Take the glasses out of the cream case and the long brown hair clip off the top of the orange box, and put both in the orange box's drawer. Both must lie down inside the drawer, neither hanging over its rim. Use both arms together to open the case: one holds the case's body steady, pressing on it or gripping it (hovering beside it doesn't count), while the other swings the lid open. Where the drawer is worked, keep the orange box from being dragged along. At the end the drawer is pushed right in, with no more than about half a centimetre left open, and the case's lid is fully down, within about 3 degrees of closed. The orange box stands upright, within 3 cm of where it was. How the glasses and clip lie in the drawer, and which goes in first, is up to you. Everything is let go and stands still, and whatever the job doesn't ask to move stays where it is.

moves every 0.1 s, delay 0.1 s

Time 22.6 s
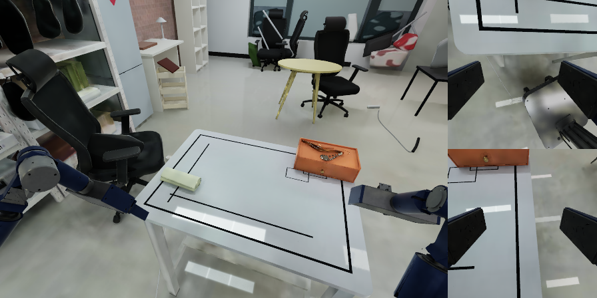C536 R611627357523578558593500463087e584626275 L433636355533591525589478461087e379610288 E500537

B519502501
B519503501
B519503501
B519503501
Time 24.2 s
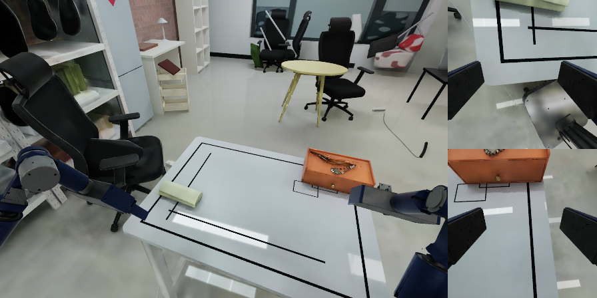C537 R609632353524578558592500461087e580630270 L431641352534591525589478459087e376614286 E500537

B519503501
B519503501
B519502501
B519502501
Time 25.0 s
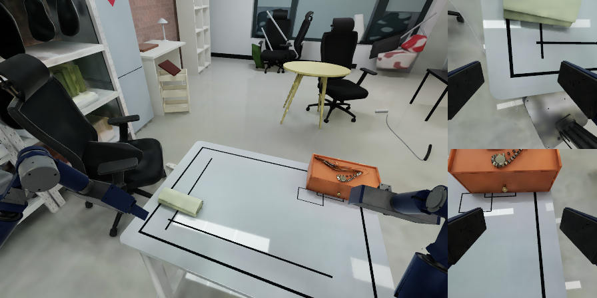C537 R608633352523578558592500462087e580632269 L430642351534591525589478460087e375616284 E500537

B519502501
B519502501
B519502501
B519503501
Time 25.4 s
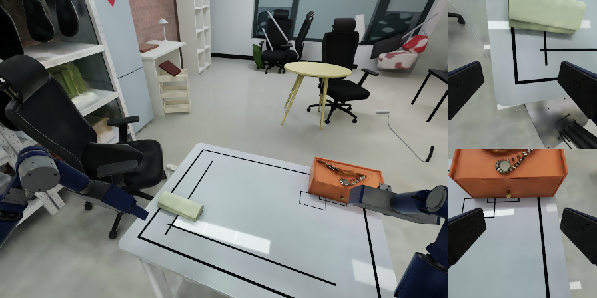C537 R612628353523578558593500462087e584627270 L434637351534591525589478460087e380611284 E500537

B519503501
B519503501
B519503501
B519502501
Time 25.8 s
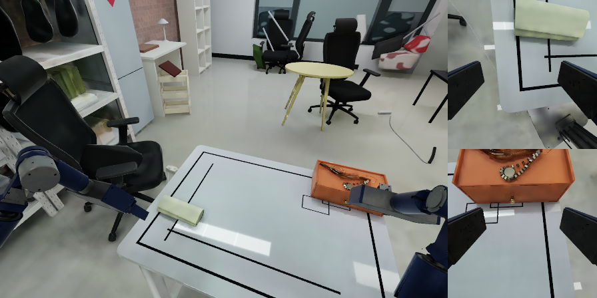C537 R609631355524578558592500462087e581630272 L431641354534591525589478460087e377614287 E500537

B519502501
B519502501
B519502501
B519503501
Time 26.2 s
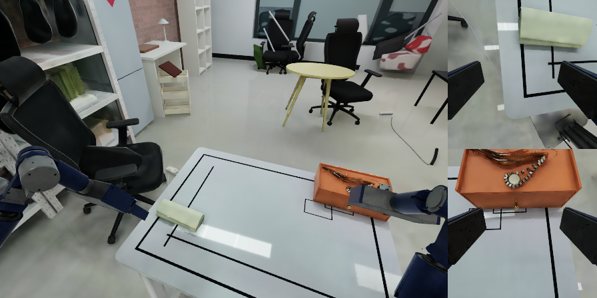C537 R610630355524578558592500462087e582629272 L432639354534591525589478460087e378613287 E500537

B514502501
B510502500
B505501500
hold
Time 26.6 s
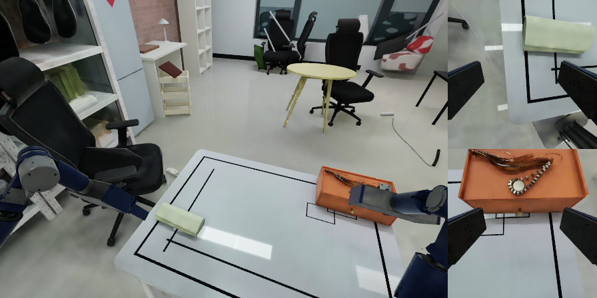C537 R608630355524578558592500461087e580629273 L431640355534591525589478459087e376613289 E500537

hold
hold
R500512504497500501484
R501524508493499503484
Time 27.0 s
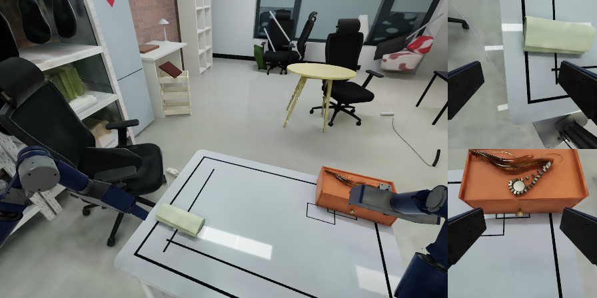C537 R608633356523579556592501462078e580629273 L431640355534591525589478459087e376613288 E500537

R501528509491499504478
R502527509491499503483
R501527510491499503477
R502525509492499503482
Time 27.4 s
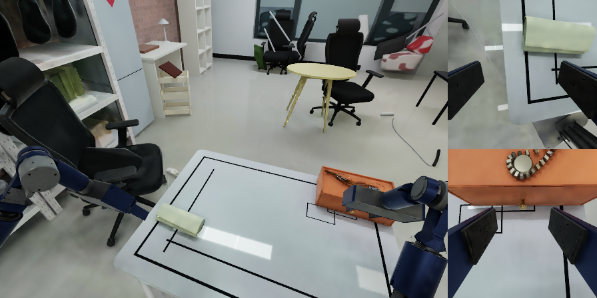C537 R608643359518586547593501463054e581628276 L431640355534591525589478459087e376613288 E500537

R501515506495500502492
R501512505497500501491
R502512506498500501492
R502512506
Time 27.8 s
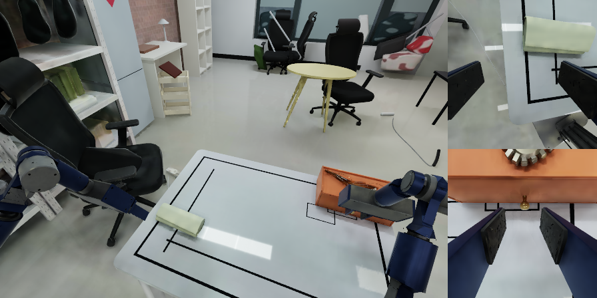C537 R609651362515590540593500464036e582627278 L431640355534591525589478459087e376613288 E500537

R502507504
R502506503
R501506504
R501505503
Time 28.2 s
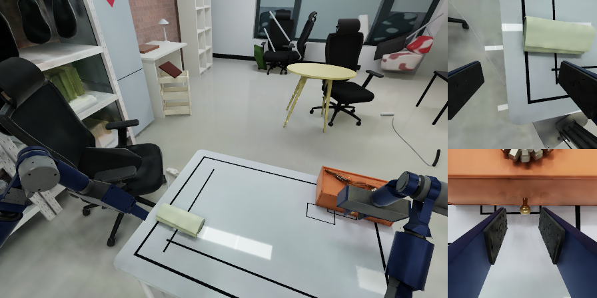C537 R610654364515590540593500464036e582627278 L431640355534591525589478459087e376613288 E500537

R501504503
R501504503
R501504503
R501504503
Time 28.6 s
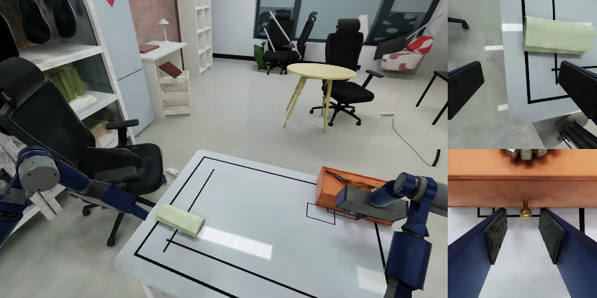C537 R610656365516590540593500464036e582627278 L431640355534591525589478459087e376613288 E500537

R501502502
hold
R500500500
hold
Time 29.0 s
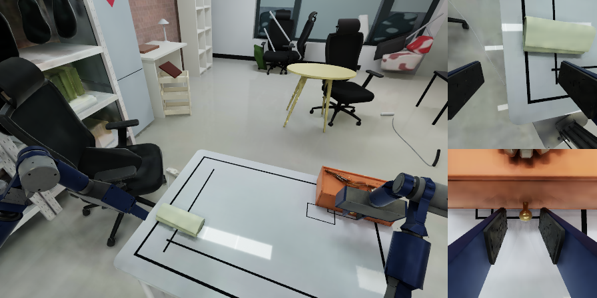C537 R610656366515590540593500464036e582627278 L431640355534591525589478459087e376613288 E500537

hold
R501501500
R503502500
R502501500499500500493
R501500500499500500493
R500499500500500500487
R500500500500500500487
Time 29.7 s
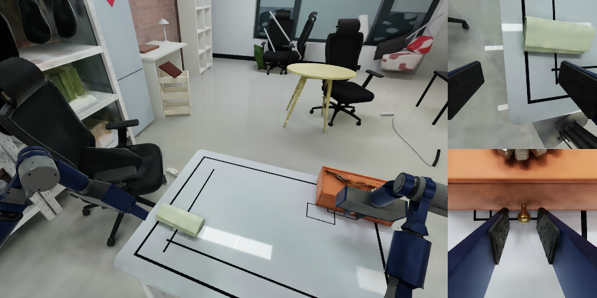C537 R611657366515590540593500463024e583627278 L431640355534591525589478459087e376613288 E500537

R500500500500500500487
R500500500500500500488
R500500500500500500491
R500500500500500500492
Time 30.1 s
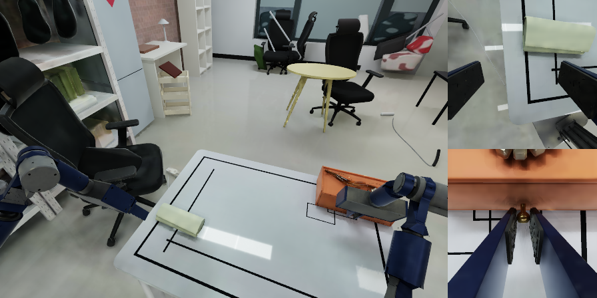C537 R611657366515590540593500463014e583627278 L431640355534591525589478459087e376613288 E500537

R500500500500500500495
R500500500500500500495
R498500495
R496501490
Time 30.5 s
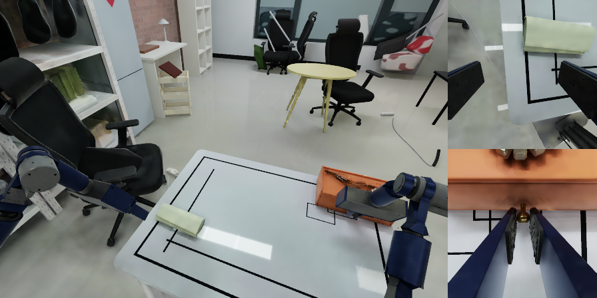C537 R611657365515590540593500463014e582627277 L431640355534591525589478459087e376613288 E500537

R493501482
R490500475
R489500471
R489501471
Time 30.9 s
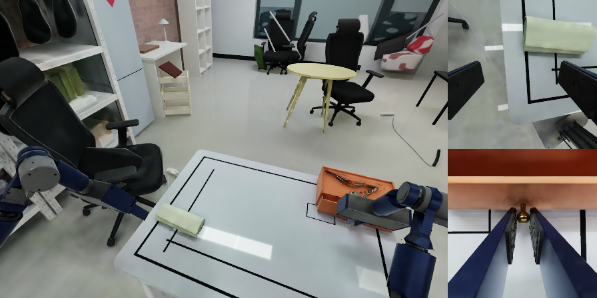C537 R607657356515590540593500464014e580630271 L431640355534591525589478459087e376613288 E500537

R488501471
R488501470
R491501478
R494501485
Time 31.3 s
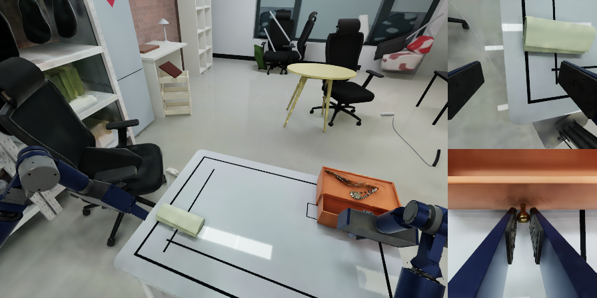C537 R603657345516590540593500463014e578633263 L431640355534591525589478459087e376613288 E500537

R498500493500500500515
R499501498500500501515
R500500500500500500507
hold
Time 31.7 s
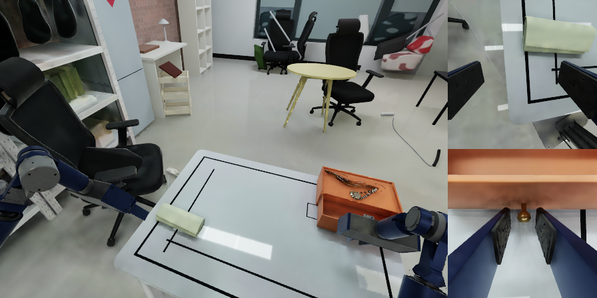C537 R602657343515590540593500464028e577633261 L431640355534591525589478459087e376613288 E500537

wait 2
R499484498
R499468496
R499462497500500500506
R498463496500500500506
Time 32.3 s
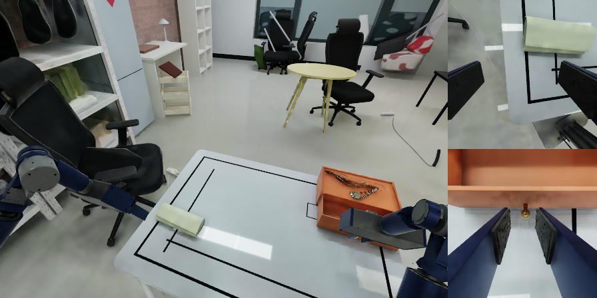C537 R601647341515591539593500464032e577632266 L431640355534591525589478459087e376613288 E500537

R499478498
R500493501
hold
hold
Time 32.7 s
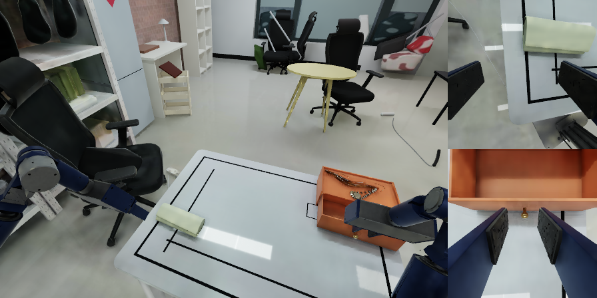C537 R601641341515591540593501464033e579629273 L431640355534591525589478459087e376613288 E500537

hold
R502492509499493500506
R504485519498485500506
R505482524497483500506
R505482524497483499505
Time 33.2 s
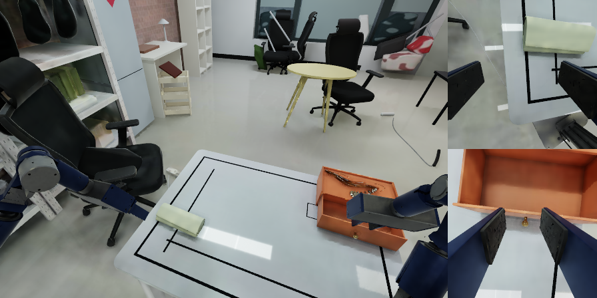C537 R602637347508592539598499480041e584625281 L431640355534591525589478459087e376613288 E500537

R506485525498483499506
R506488526497483500505
R506491527497483500506
R506493529497483499505
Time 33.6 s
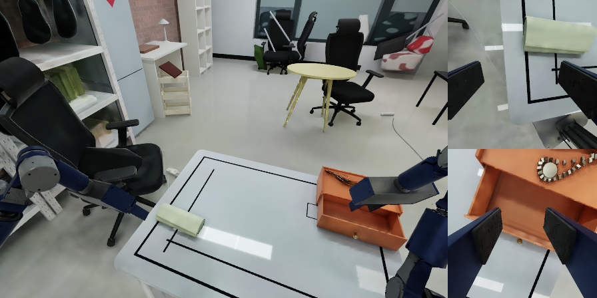C537 R605632358499594535600499506050e593617292 L431640355534591525589478459087e376613288 E500537

R506494529497484499507
R506494529498484499505
R507495529498483500506
R507495529497483500505
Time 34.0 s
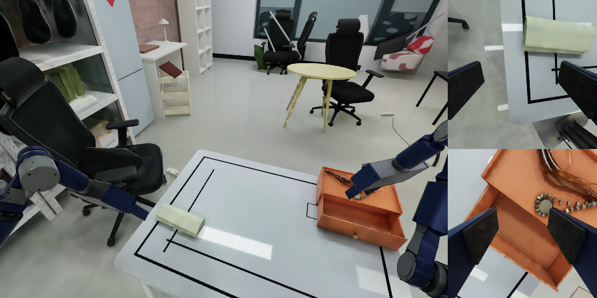C537 R607630370491595530595499531059e600608300 L431640355534591525589478459087e376613288 E500537

R506495527497485499506
R505496523498487499505
R504497518498490500500
R502497510499495500500
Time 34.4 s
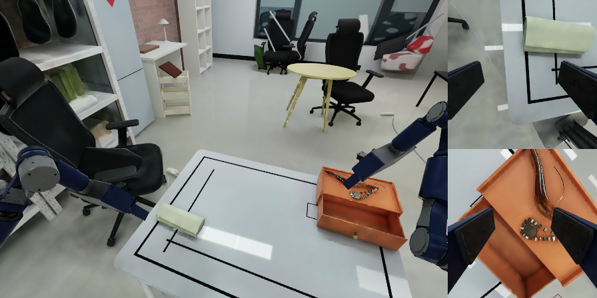C537 R609629380486596525587500550065e605599306 L431640355534591525589478459087e376613288 E500537

R502498508499495500505
R502499509499494500505
R502498509500495500500
R502498507500496500500
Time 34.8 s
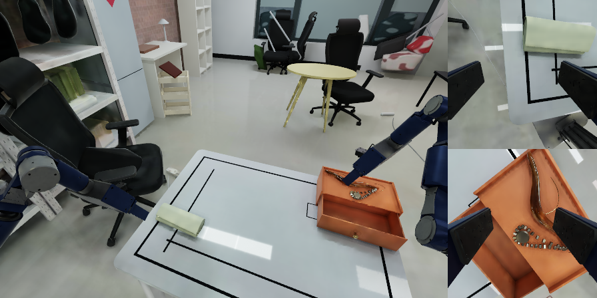C537 R610628383485596523583500556070e607593308 L431640355534591525589478459087e376613288 E500537

R502499506499497500500
R501499505499497499500
R501499505
R501499505500497500500
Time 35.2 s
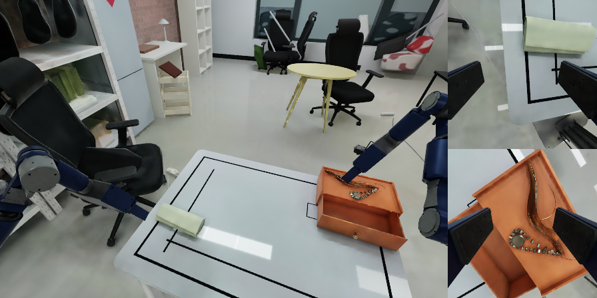C537 R610628385484596521581500559070e607590310 L431640355534591525589478459087e376613288 E500537

R501499505499497500500
R501499503
hold
hold
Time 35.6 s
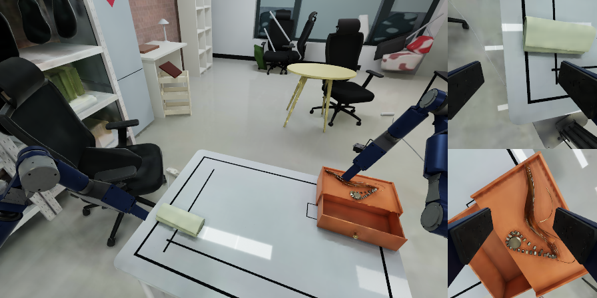C537 R610628387483597520579501562070e608587311 L431640355534591525589478459087e376613288 E500537

hold
R502510504500497500493
R503518507500494500493
R504518506500495500487
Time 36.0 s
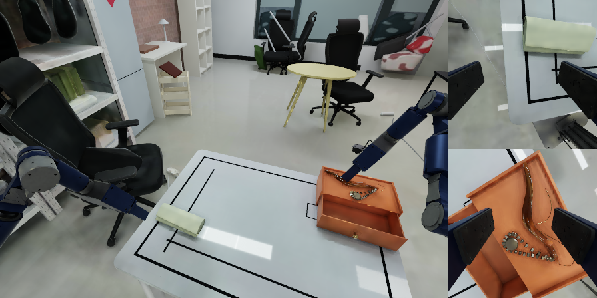C537 R611630388483597520577500564066e608587311 L431640355534591525589478459087e376613288 E500537

R502510503500497500487
R501508501500499500487
R500510500500500500487
R500510500500500500487
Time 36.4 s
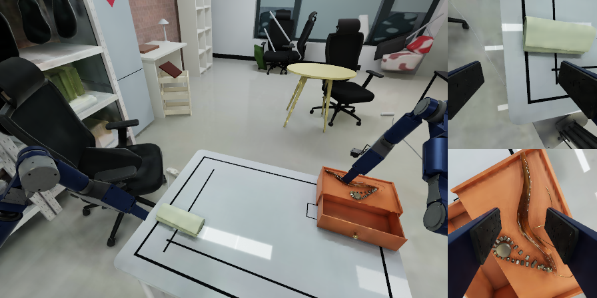C537 R612636389483597519574500567045e609588311 L431640355534591525589478459087e376613288 E500537

R500508500500500500489
R500506500500500500494
R500506500
R500505500
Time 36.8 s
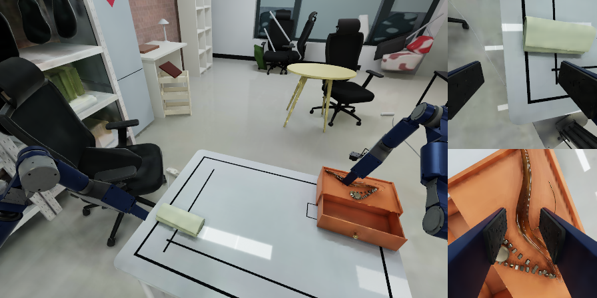C537 R612639389483597519574500567036e609589310 L431640355534591525589478459087e376613288 E500537

R500505500
R500505500
R500504500
hold
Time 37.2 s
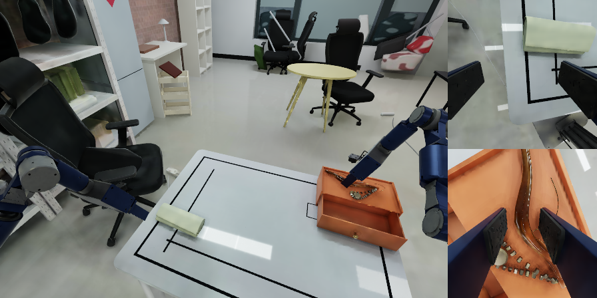C537 R612641389483597519574500567036e609590310 L431640355534591525589478459087e376613288 E500537

hold
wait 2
R500500500500500500495
R500500500500500500495
R500500500500500500489
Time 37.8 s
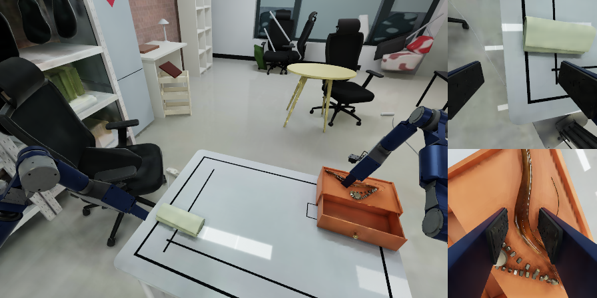C537 R612641389483597519574500567032e609590310 L431640355534591525589478459087e376613288 E500537

R500500500500500500489
R500500500500500500489
R500500500500500500489
R500499500500500500490
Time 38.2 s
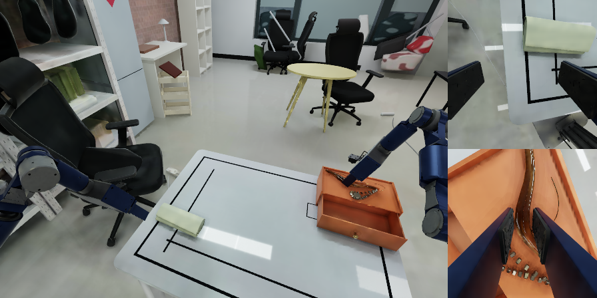C537 R612641389483597519574500567019e609590310 L431640355534591525589478459087e376613288 E500537

R500500500500500500491
R500500500500500500495
R500499500500500500495
R500485500500500500495
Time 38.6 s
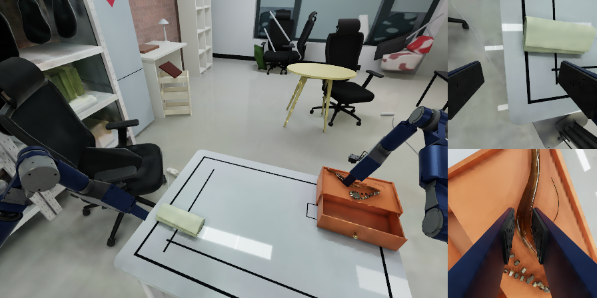C537 R612641389483597519574500567018e609589310 L431640355534591525589478459087e376613288 E500537

R500470500500500500505
R500478501
R500494501
hold
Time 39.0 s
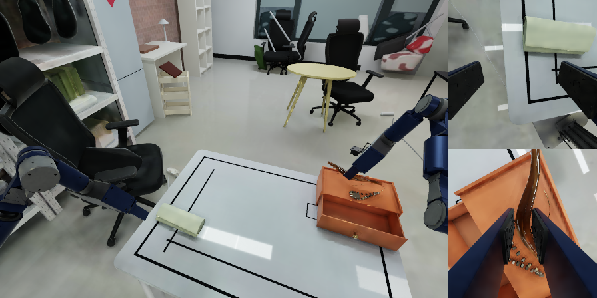C537 R611633389482596520574500567018e609587311 L431640355534591525589478459087e376613288 E500537

hold
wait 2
R499500486500496500500
R496500472500493500500
R496501466500492500500
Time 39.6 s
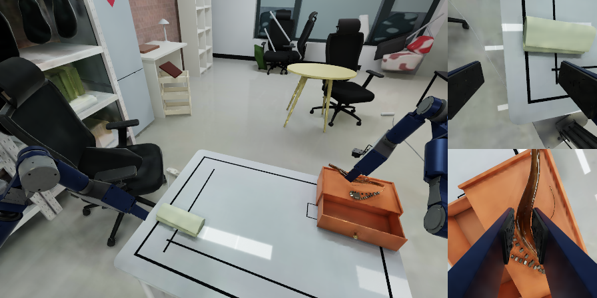C537 R611633384482597518571500571018e610591309 L431640355534591525589478459087e376613288 E500537

R496501467500491500500
R496501467500491500500
R496501467500491500500
R496502469500491500500
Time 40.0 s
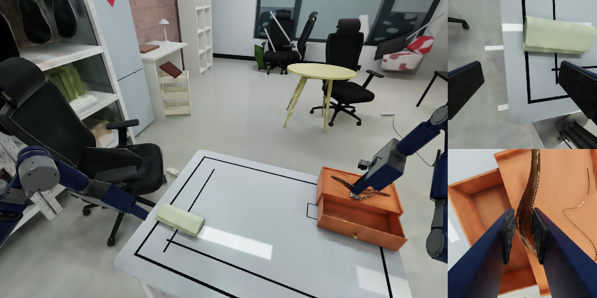C537 R609633370480597516560500580018e612601302 L431640355534591525589478459087e376613288 E500537

R496503470500492500500
R497510477500494500500
R498517484500496500500
R499525492
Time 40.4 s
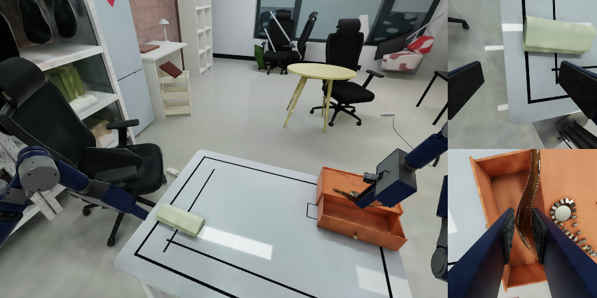C537 R607637360478597514553500585018e613608296 L431640355534591525589478459087e376613288 E500537

R500531498
R501533501
R501533501
R502527505
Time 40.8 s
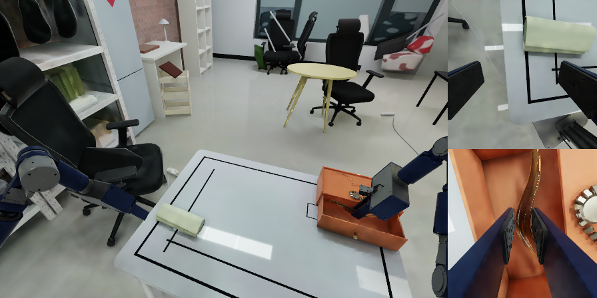C537 R608649360478597514553499585018e613613292 L431640355534591525589478459087e376613288 E500537

R503522509
R502514506
R500508501
R500504500500500500514
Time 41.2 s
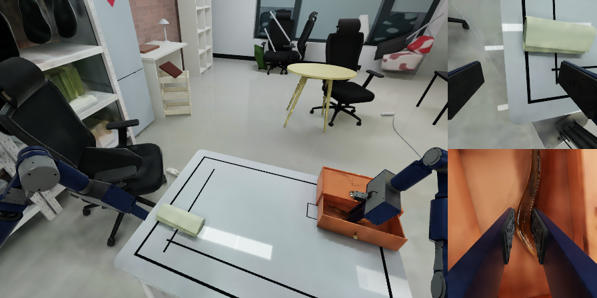C537 R609656362478596514553500585018e612615290 L431640355534591525589478459087e376613288 E500537

R500501500500500500508
hold
hold
hold
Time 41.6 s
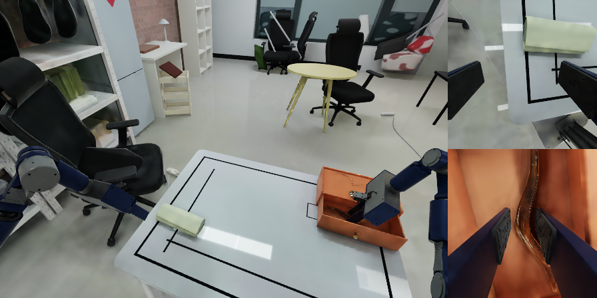C537 R609657362478596514553500585027e612615290 L431640355534591525589478459087e376613288 E500537

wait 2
R499481497
R498461494
R497453493e510484512
R497454492e510483513
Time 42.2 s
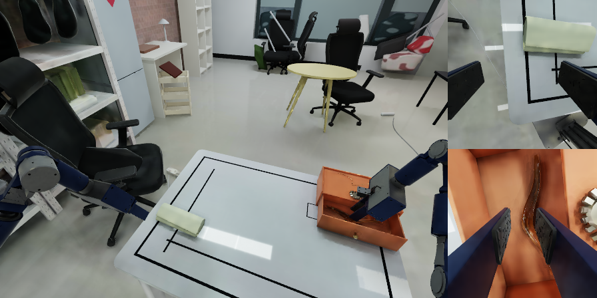C537 R608645360478596514553500585027e613612293 L431640355534591525589478459087e376613288 E500537

R499473496
R500492500
hold
hold
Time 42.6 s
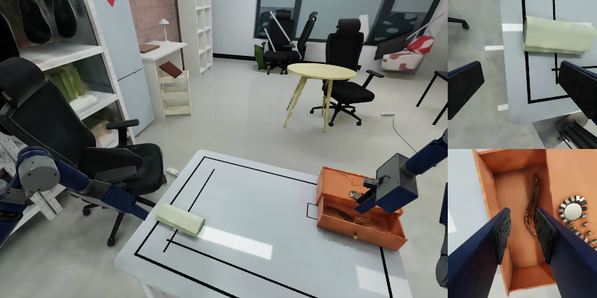C537 R607637359477596514552500585027e614610295 L431640355534591525589478459087e376613288 E500537

hold
R486500499502499500500 L500500501
R471499498505498499500 L500501501
R465499498506498499506 L500501501
R465500498506498500506 L500502502499500500500
R465499497506498500507 L500502502
